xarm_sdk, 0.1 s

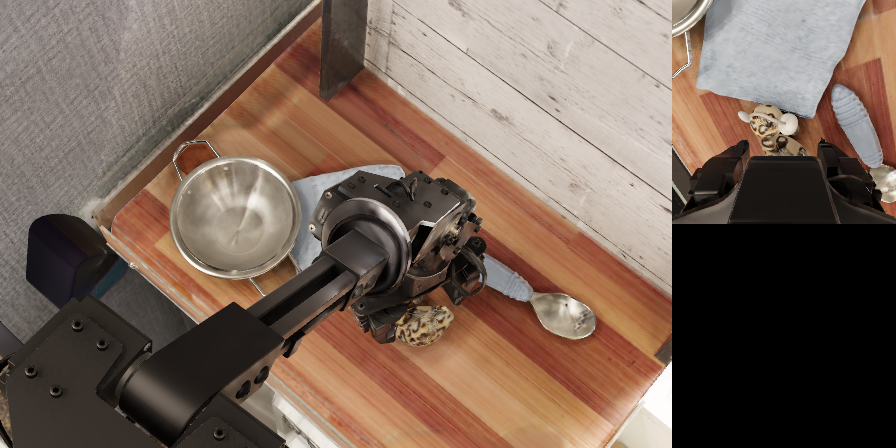R 296 6 42, -1 -4 -100, 94 -34 0, 49. Camera 83 -104 766, 28 25 -93, 66 -75 0
arm.set_servo_cartesian([295.7, 5.9, 42.0, 179.9, 2.1, 70.1])
arm.set_gripper_position(850)

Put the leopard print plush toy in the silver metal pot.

arm.set_servo_cartesian([293.2, 5.7, 30.0, 180.2, 2.2, 70.1])
